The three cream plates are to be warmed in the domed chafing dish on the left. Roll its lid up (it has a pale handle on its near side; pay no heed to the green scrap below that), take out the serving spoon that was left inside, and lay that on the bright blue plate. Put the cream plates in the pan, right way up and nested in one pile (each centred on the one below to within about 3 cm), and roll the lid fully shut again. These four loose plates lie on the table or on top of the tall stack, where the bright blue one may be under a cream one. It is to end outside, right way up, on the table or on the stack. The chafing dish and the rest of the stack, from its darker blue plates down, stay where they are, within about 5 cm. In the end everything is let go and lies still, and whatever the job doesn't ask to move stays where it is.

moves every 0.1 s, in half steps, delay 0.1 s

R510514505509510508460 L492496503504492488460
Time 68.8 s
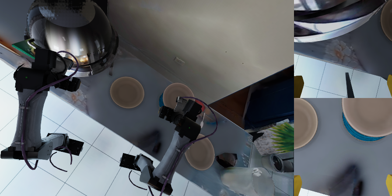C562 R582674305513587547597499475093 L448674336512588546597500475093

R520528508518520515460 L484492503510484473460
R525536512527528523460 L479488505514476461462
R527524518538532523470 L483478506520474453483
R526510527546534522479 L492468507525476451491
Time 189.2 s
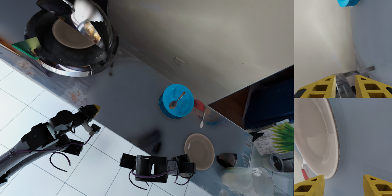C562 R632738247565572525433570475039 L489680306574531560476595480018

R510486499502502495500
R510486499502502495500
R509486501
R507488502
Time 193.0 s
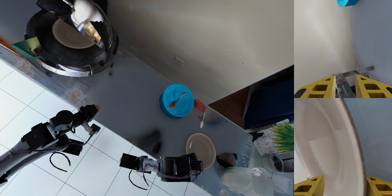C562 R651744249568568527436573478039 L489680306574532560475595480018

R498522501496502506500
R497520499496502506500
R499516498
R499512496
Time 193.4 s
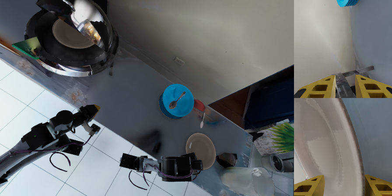C562 R651746249567569526435572477039 L489680306574532560475595480018

R497508499
R497506499
R496506499
R496506499
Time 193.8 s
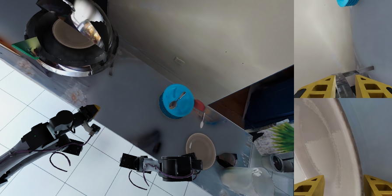C562 R651746249568569525435572477039 L489680306574532560475595480018

R496504499
R496504499
R496504499
R496504499
R496504501
R496504501
R496506499
R496504499
R496504501
R496504501
R496504499
R496504501501500502460
R496504501501500502460
R500500500500500500483
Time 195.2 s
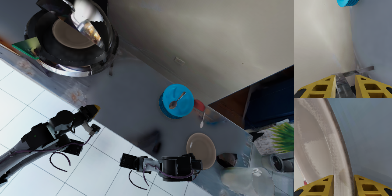C562 R653744250570567526437574477012 L489680306574532560475595480018

R487514498500502506488
R478522497500502513490
R478524497500502513490
R478524497499502511490
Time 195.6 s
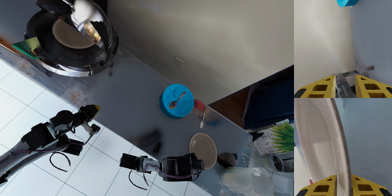C562 R654743250571565526439576477011 L489680306574532560475595480018

R478522497499502511490
R478522497499502511490
R478522497499502511490
R478522497499502511490
R480510498506502498490
R480498498509502484490
R483484500514500472490
R492468503519498462490
R499442503520498459491
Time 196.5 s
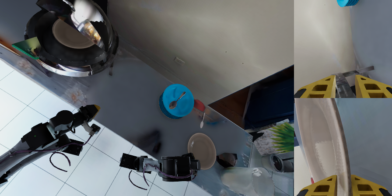C562 R650744250576560526444580478010 L489680306574532560475595480018

R503418503519498456491
R502396499515496459493
R497378497512496460494
R494370496510496463500
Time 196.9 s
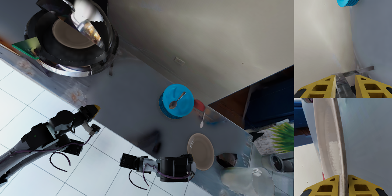C562 R647740249582550529452587485005 L489680306574532560475595480018

R499354498511494458500
R516364503508492457500
R530374509505490454496
R538386512503488453496
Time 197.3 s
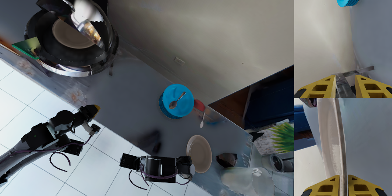C562 R641735247581551528449586491004 L489680306574532560475595480018

R542388511500488451496
R546382512501488449496
R548380511501488447496
R548382509499490448496
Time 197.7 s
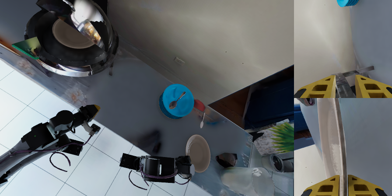C562 R640735247580552530448585492004 L489680306574532560475595480018

R548388505497492448496
R547398501496496453496
R544412498496498457496
R533430497496500465496
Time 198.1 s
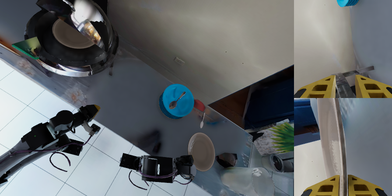C562 R642729249583545534456589491004 L489680306574532560475595480018

R524446496497500472496
R518458496497502478496
R515464495496502482496
R511472496497502486496
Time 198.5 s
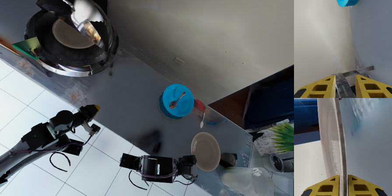C562 R645724248586537534464593491004 L489680306574532560475595480018

R509480497498502488496
R508488497497502492496
R503496497
hold
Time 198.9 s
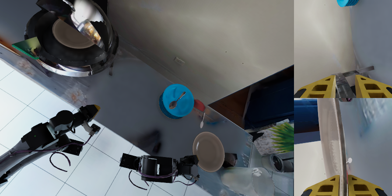C562 R646721248588532533469595490004 L489680306574532560475595480018

R499506498
R499508498
R499508498
R499506498
R499506498
R498506501
R498506501
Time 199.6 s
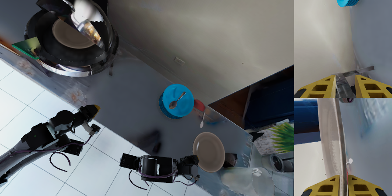C562 R646720248589532533469595490004 L489680305574532560475595480018

R498506501
R498506501
R498506501
R478496522501490502496 L500500500500500500538
R460486543501482502496 L500500500500500500538
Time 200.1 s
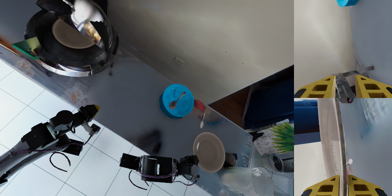C562 R646720248589532532469595490004 L489680305574532560475595480036

R443476562501476502496 L500500500500500500520
R448486558501476504496
R439504563501474510496
R432520566501472516496
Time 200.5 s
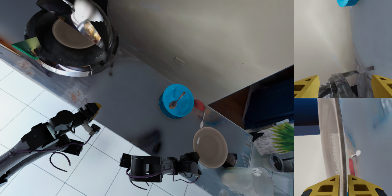C562 R642711254588527539477596486004 L489680305574532560475595480056

R422518575502468518496
R434518561501474515496
R435518558501474515496
R432520561500474517496
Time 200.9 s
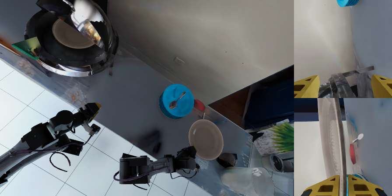C562 R635708263583527549478596483004 L489680305574532560475595480056

R425514570500470517496
R439514555501476515496
R444510551500476513496
R442504554500476513496
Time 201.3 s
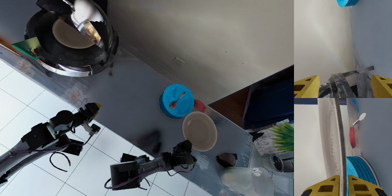C562 R625706273575530560478595480004 L489680305574532560475595480056

R434492565499472511496
R447488550501478508496
R452482544500480506496
R447480544500482506496
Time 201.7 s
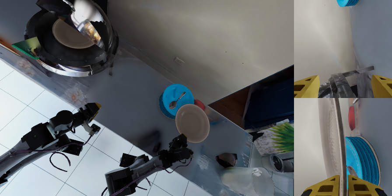C562 R617705282565531569480595476004 L489680305574532560475595480056

R436476554500476506496
R447480544503480508496
R449480537501482508496
R443482537501482508496
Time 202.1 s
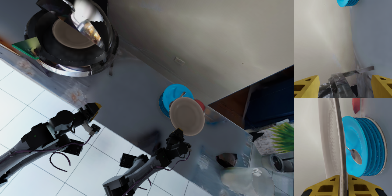C562 R608701290556531577483595474004 L489680305574532560475595480056

R429478546501476508496
R444480534503480508496
R444478528500482506496
R440480527500480506496
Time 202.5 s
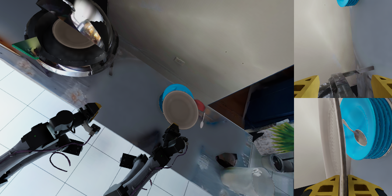C562 R599698297545532584487595471004 L489680305574532560475595480056

R424476532500474506496
R439480525500480506496
R439482521500480506496
R434482518500480506496
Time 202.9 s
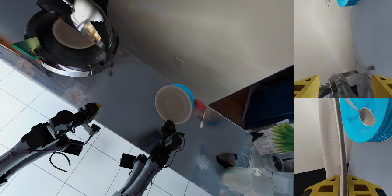C562 R587694302532532589491595469004 L489680305574532560475595480056

R421480521500474506496
R438480515500480506496
R437480509500482506496
R434484506498482507496
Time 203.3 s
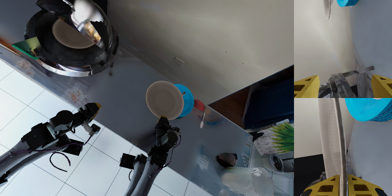C562 R576691306518532593495595468004 L489680305574532560475595480056

R418482507498476507496
R437484503500482506496
R441486499499484504496
R436486499499482504496
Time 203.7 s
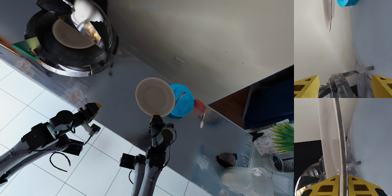C562 R564689307504532594500595467004 L489680305574532560475595480056

R422484500499478504496
R438484498499482504496
R442482497499484504496
R440482497499484504496
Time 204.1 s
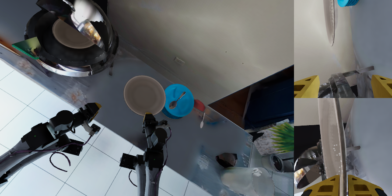C562 R552688307491533594505594467004 L489680305574532560475595480056

R430480499499482504496
R441484499499484504496
R456486500499490504496
R466492505498494505496
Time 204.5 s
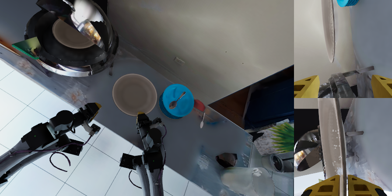C562 R539684306477531592510595470004 L489680305574532560475595480056

R468494507497494503496
R467490507498492505496
R473486507499496504496
R479486507499498504496
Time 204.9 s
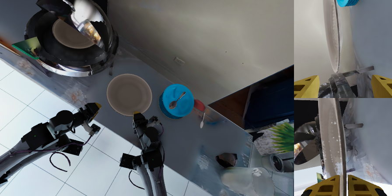C562 R534685306471534590512594469004 L489680305574532560475595480056

R481486507501498504496
R485486505502498506496
R483486506
R481484507502498506496
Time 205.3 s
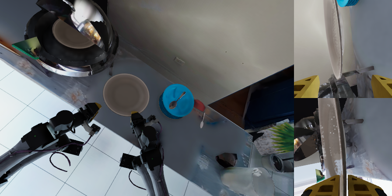C562 R531685306469534589513594468004 L489680305574532560475595480056

R486484507
R494482508504502505496
R499482509504504505496
R498482507504502505496
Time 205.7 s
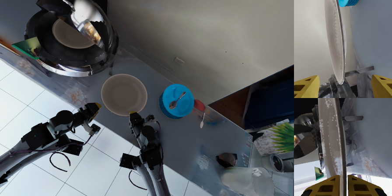C562 R529685306467535588514594468004 L489680305574532560475595480056

R498482507504502505496
R498484507504502505496
R498486507504502505496
R498490505
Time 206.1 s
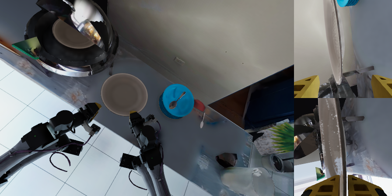C562 R529684306467534588513594468004 L489680305574532560475595480056

R499490504
R499492503
R501496502
hold
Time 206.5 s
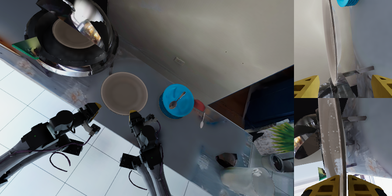C562 R529683307467533589511595469004 L489680305574532560475595480056

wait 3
L515500512
L529500524
L541500534
L545498538
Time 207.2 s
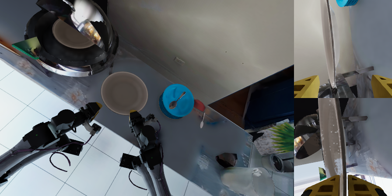C562 R529682307467532589511595470004 L492681308573534559474594478056

L538490531
L526482521504500494500
L521482518506500494500
L520482516504500494500
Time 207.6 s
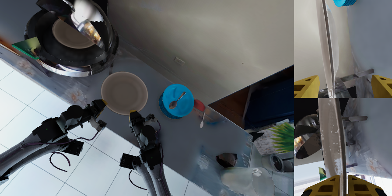C562 R529682307467532589511595470004 L496682311573535559473594478056

L521484518504500494500
L523486517504500494500
L523484517504500494500
L521484518504500494500
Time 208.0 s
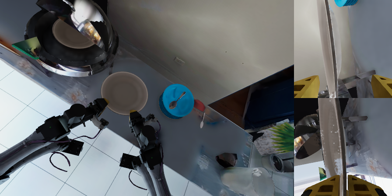C562 R529682307467532589511595470004 L498682313573535559473594478056

L518484515
L512484511504500494500
L509482508504500494500
L506482506504500494500
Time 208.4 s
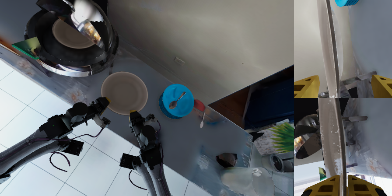C562 R529682307467532589511595470004 L500682314573535559473594478056

L506484504
L506484504
L506488504
L505494502
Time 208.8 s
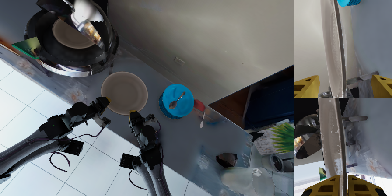C562 R529682307467532589511595470004 L500681314573533559475594479056

hold
hold
hold
hold
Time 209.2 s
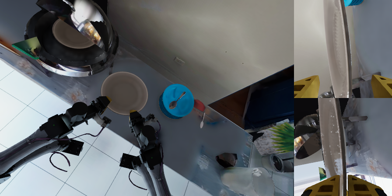C562 R529682307467532589511595470004 L500680315574532560476595480056

hold
L500502500498500501460
L500502500498500501460
L500502500498500501463
L499500498498500501484
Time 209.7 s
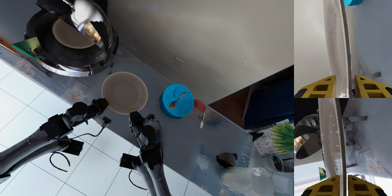C562 R529682307467532589511595470004 L500680315574532560475595480011

hold
R499504498
R499504498
R499504498
R499504498
R499504498
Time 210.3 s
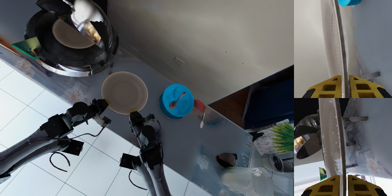C562 R529682307467532589511595470004 L500681315573533559474594480004

R500504500
R500504500
hold
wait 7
R500502500498500501526
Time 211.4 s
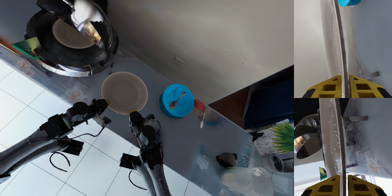C562 R529682307467532589511595470004 L500681315573533559474594479004

R500502500498500501526
R500504500498500501519 L501496502
R500504500 L501492504509502501497
L503492501510502503497
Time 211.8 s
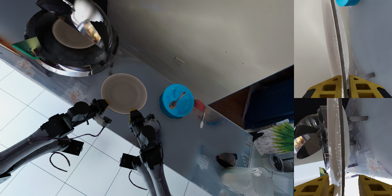C562 R529682307467532589511595470029 L500682315573536559475593474004

L503490501511504502497
R512494473 L501490502509502501497
R522484446 L499492504509502501497
R524484435 L503492501506502500497
